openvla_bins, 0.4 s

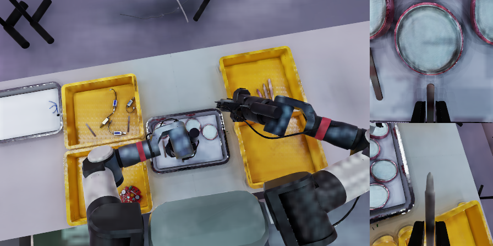R 173 -79 1018, -50 -23 84, 11 -97 -19, 9. L -16 119 1137, 1 25 97, 98 -17 4, 7. Camera 1168, -1 -26 -97

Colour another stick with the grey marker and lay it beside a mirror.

128 128 128 128 128 128 0 128 131 140 128 128 128 0
